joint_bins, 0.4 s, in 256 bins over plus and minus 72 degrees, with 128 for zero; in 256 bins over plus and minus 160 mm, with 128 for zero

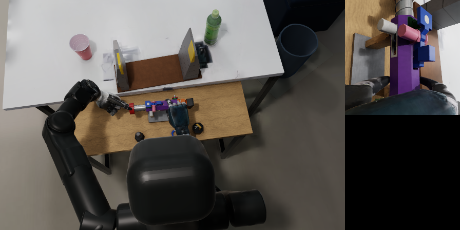R joints -7 8 19 -1 -88 14 -5, 448 -20 61, 64 49 -59, 69 -1 73, 41, tips -19 92 158, -25 153 172, -25 101 110, -42 106 103, -57 111 98. L joints -78 37 -108 42 -70 23 -52, 453 135 67, -45 -86 -23, 45 0 -89, 46, tips 7 88 166, 3 145 183, 26 102 112, 42 102 104, 58 110 101. Camera 7 -12 1219, 32 -2 -95, -11 -99 -1

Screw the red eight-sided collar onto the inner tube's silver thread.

128 128 128 128 128 128 128 0 128 128 128 128 128 128 128 128 128 128 128 128 128 128 128 124 126 115 126 116 124 132 0 128 128 128 128 128 128 128 128 128 128 128 128 128 128 128
